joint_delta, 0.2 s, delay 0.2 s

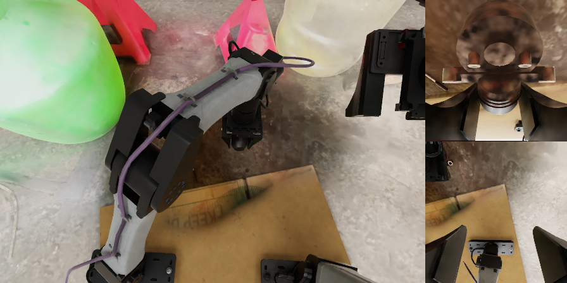R joints -11 85 109 -88 -6 -9, 268 -237 325, 46 2 -89, -1 -100 -3, 87. L joints -35 128 105 -68 0 -35, 315 -44 57, -2 1 -100, 0 -100 -1, 46. Camera 78 1 629, 38 4 -92, 5 -100 -2

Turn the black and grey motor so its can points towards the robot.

L499492493508500502455
